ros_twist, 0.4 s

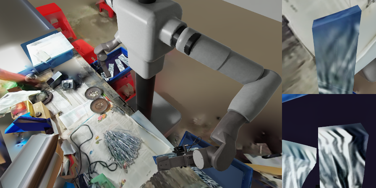R 74 -469 -122, 1 -22 -98, 98 -21 5, 38. L 202 450 120, -3 -38 -93, -50 -80 34, 32. Camera 468 500 892, -40 -45 -80, -75 66 0

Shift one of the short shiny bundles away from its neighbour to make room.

right_twist: {linear: {x: -0.004, y: -0.001, z: 0.094}, angular: {x: 0.00, y: -0.03, z: 0.27}}
right_gripper: {position: 0.000}
left_twist: {linear: {x: 0.148, y: -0.208, z: 0.082}, angular: {x: -0.88, y: 0.16, z: 0.75}}
left_gripper: {position: 0.000}
